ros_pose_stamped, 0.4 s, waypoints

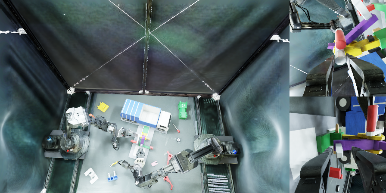R -20 7 72, 95 2 -31, 31 -9 95, 32. L 54 36 135, -25 -97 -1, 38 -9 -92, 20. Camera -218 11 1257, 44 -2 -90, 3 -100 3
right_pose: {position: {x: -0.0198, y: 0.0068, z: 0.0718}, orientation: {x: 0.594, y: 0.550, z: 0.438, w: 0.391}}
right_gripper: {position: 0.0318}
left_pose: {position: {x: 0.0538, y: 0.0360, z: 0.1347}, orientation: {x: 0.226, y: 0.674, z: -0.701, w: 0.051}}
left_gripper: {position: 0.0198}

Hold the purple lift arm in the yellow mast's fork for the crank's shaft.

right_pose: {position: {x: -0.0414, y: 0.0072, z: 0.0744}, orientation: {x: 0.593, y: 0.553, z: 0.436, w: 0.390}}
right_gripper: {position: 0.0324}
left_pose: {position: {x: 0.0529, y: 0.0300, z: 0.1348}, orientation: {x: 0.274, y: 0.654, z: -0.698, w: 0.100}}
left_gripper: {position: 0.0000}
